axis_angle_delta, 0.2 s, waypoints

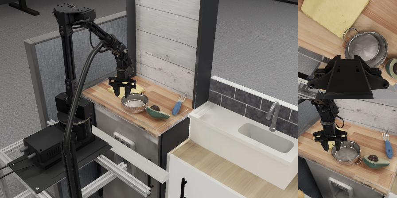R 237 50 56, -2 -1 -100, 46 -89 0, 27. Camera -454 -722 657, 63 58 -52, 68 -73 0

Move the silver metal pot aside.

position: 0.3 0.5 0.0; rotation: 0.21 -0.46 0.86 1.5; gripper: 2.6
